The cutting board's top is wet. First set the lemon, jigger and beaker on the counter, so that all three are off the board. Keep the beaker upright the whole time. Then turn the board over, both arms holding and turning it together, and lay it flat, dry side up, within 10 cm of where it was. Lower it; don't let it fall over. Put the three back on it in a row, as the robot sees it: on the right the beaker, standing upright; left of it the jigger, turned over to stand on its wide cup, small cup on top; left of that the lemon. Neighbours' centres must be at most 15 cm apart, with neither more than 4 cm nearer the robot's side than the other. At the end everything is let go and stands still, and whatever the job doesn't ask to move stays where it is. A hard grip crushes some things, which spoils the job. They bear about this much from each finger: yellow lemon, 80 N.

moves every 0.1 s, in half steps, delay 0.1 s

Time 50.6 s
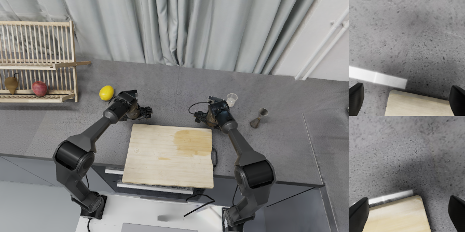C557 R547712372505596528594505465088 L461711382502595530599494510091

hold
R502512476496498504500 L495514474493500495500
R503524451493496507500 L489526447485502491500
R503522449493496509500 L486526441485502491500
R499506446499494510500 L487508433491504489514
R496494438503492512500 L487496427497504488500
R495490430505490514500 L488490419499506486500
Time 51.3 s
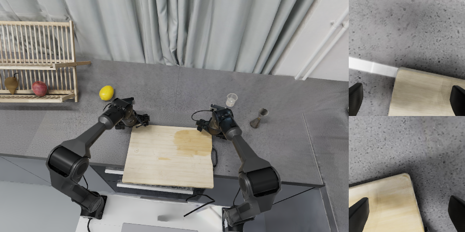C557 R548716360499598522594508468088 L459715369508597522599489509097

R493492426505490514507 L489494415497506486496
R491496427505490514507 L493498412496508484500
R488498425505490514500 L495502412496508484500
R489500451505494512500 L500504438497506488500
R489504451503494512500 L502506440495506490504
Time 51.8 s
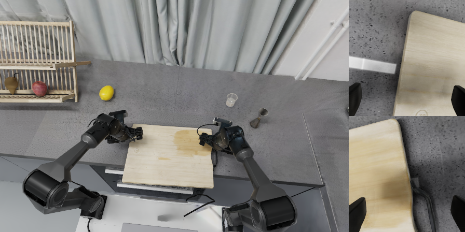C557 R548714343490596525595516475095 L456713352518596522598480505096

R486506443503494512500 L501510430495506490500
R485510431503492512500 L500512416495506488500
R487508453501494510500 L504512439493506491500
R485512451501492510505 L504516439495506490500
R482514440501490512505 L503518429495508490500
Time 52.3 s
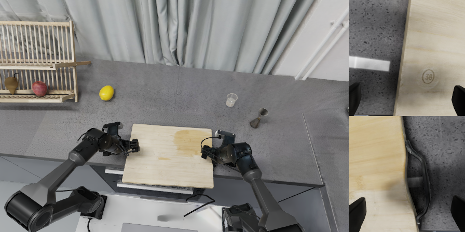C557 R547714331484595527595522480097 L454713339525594522596474502097

R483518427501490512500 L502522417495508488500
R473520428506490518500 L514520416496506480500
R465520429510490521500 L526518415499504470500
R467516451510492519500 L528516437497500474500
R456514460503494526500 L535518444489498473500
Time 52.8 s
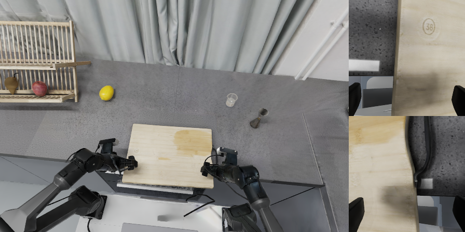C557 R544716314473590534594532489099 L455716322540589524592460494097

R446510467497496530500 L539518446481498474500
R443512470493498533500 L541520446477498474500
R452508481493500527500 L534514460480498480500
R466512501499498528500 L527516487485502475500
R478516518503496532500 L523518506491506467500
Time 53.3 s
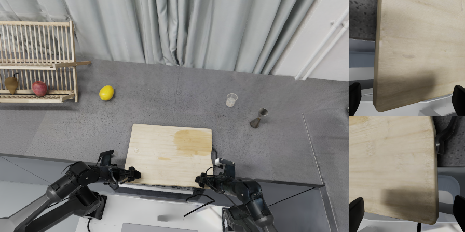C557 R538719308458585533588547491099 L460718313554582518584446498097

R484518526505494532500 L522520516497510466500
R482512522503492528500 L523514510497512472500
R482510518500494524500 L523512506494510477500
R481508514496496522500 L520512502488506481500
R479508510492498525500 L522512498484506480494
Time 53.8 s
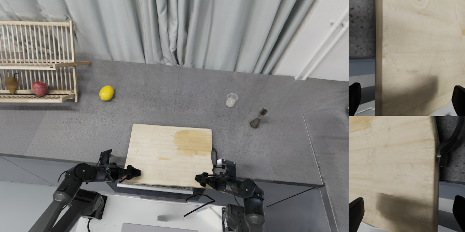C557 R538722312449577538583556497099 L460722318565573521576435491097

R477508506491498527500 L523512494481506476494
R474508505491498529500 L525512491481506474495
R474502503491498527500 L525504489481506476500
R474496503490498523500 L525496487482504480500
R476492500490500521500 L525492487482502482500
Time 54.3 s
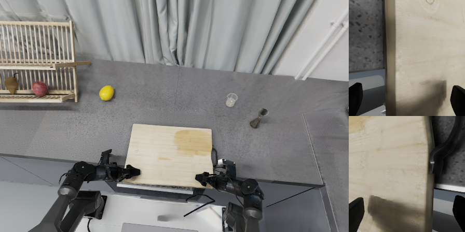C557 R538725313445575538580560499099 L460725320569570520573432489094

R476492500490500521500 L525492485480502482500
R476492500490500519500 L525492485480502484500
R476492498490500519500 L523492486480502484500
R480492500492500517500 L519492486484502485500
R486494499493500513500 L515494490489502489500
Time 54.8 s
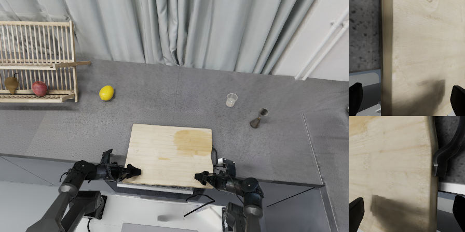C557 R536725313441572536577564496099 L462724318572568516569428493094

R490496497497500506500 L509496493493502495500
R494498499 L504498496
hold
hold
hold
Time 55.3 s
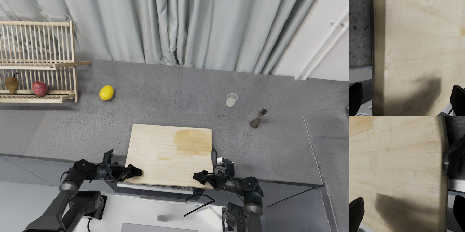C557 R534724313439571534575566496099 L463724318574566514567426494094

hold
hold
R504472520504508498495 L500474520504492502495
R506446538508514497495 L502450540506482503506
R507418550510522495492 L505420550506474503500
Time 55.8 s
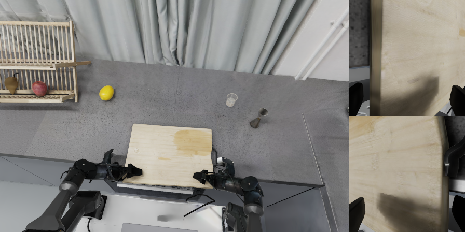C557 R534721315439571537574567493095 L464721319574566514567426497092

R509404553511526493492 L505402552508468501506
R516386557514536497492 L500388558508458497500
R517362569520544504492 L497372569509450489500
R519360568521550512492 L488370580513442485500
R521366564520550516492 L479378587517440486500
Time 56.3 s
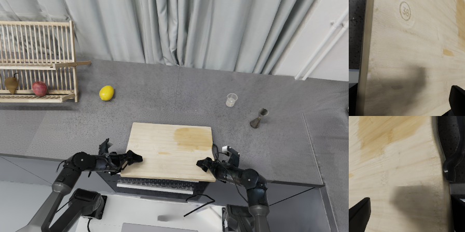C557 R536705322449573546572565475082 L464704327568568527566427517090

R524382558518548518492 L471392589523440488500
R528392558520546516492 L463400592529440489500
R529404553520542514492 L462400582537442490500
R529408549521540514492 L463396572543444488500
R527410548522538516492 L476388557540450478500
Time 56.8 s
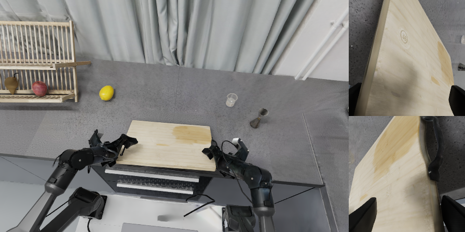C557 R539693327455570555555570455069 L460693336555567550557426536090

R525410546522538518492 L486384544537458468506
R521410544520538522492 L507382527528468457500
R518410542519538526492 L524384518521474448500
R517410545517538530492 L528388517515476444500
R517412545518538534492 L524394522510478443506
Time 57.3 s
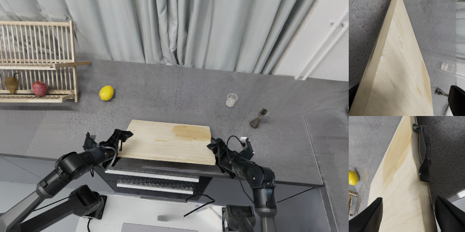C557 R541687329458568560535574442055 L460685337551561561532421552088

R515414545516538539492 L513402531511478445500
R517418547514538539492 L504408538511478447500
R517420547514538541492 L500410542511476447500
R517422547514538541492 L498412544513476448506
R515424547514538543492 L498416544513476450500
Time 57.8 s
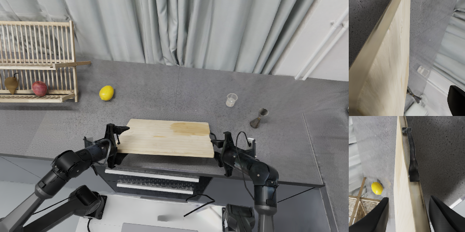C557 R541682333455561565503574432042 L460680339556556562499426568086

R515426545515536545492 L495418547514476454500
R513428545513534547492 L494424545514478458500
R512430543513534547492 L494428545514480462506
R512432541511532547492 L493430547513482465500
R512432541511530547492 L490432545511482465500
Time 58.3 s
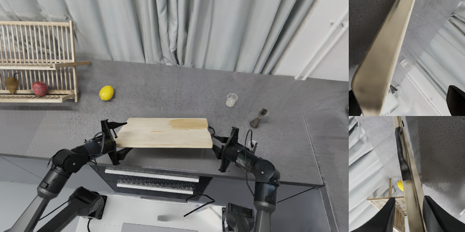C557 R540678337449551569471565430028 L462676342562548562475438574084

R514426543511528547492 L490430545511484467506
R512422543511526549494 L490428543509484467500
R511418545511522549500 L489426549507484467500
R507414546511518549500 L487426554505484467506
R507412550511514545506 L486432560501486470500
